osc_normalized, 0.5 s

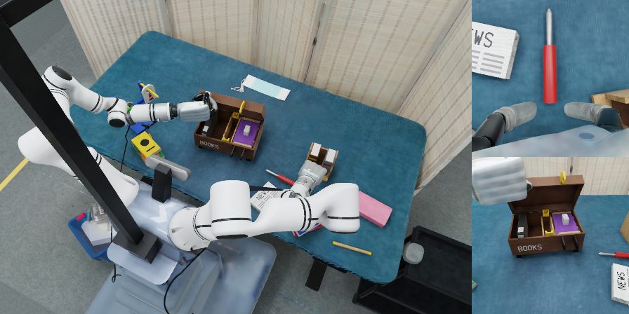R 390 -310 52, 4 33 -94, 99 -12 0, 30, tips -2 94 123, -15 120 150, -15 87 76, -34 79 72, -51 80 66. L 461 82 237, 93 -1 -36, 0 -100 1, 0, tips -1 97 111, 21 106 144, 21 87 84, 37 78 73, 54 80 67. Camera -237 -341 1155, 48 22 -85, 42 -91 1

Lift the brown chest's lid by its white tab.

[0.000, 0.000, 0.000, 0.000, 0.000, 0.000, 0.32, 0.000, 0.000, 0.000, 0.000, 0.000, 0.000, 0.000, 0.000, 0.000, 0.000, 0.000, 0.000, 0.000, 0.000, 0.000, 0.372, 0.053, 0.089, 0.002, -0.002, 0.003, 1.00, 0.000, 0.000, 0.000, 0.000, 0.000, 0.000, 0.000, 0.000, 0.000, 0.000, 0.000, 0.000, 0.000, 0.000, 0.000]
